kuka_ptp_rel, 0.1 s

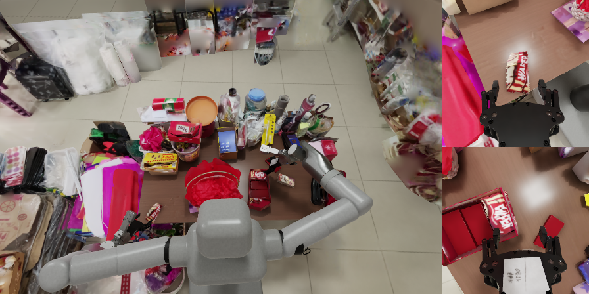R joints -71 114 52 -95 55 28 43, 436 -275 138, 19 41 -90, 90 -43 -1, 68. L joints -29 112 106 -109 -64 -39 -13, 204 412 71, 68 -38 -62, -47 -88 2, 69. Camera -99 14 1334, 49 -3 -87, -6 -100 -1

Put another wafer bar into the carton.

R: PTP_REL {A1 -1.41, A2 -0.93, A3 0.56, A4 1.50, A5 3.45, A6 0.70, A7 -3.39}
R: GRIP(69.7)
L: GRIP(69.8)
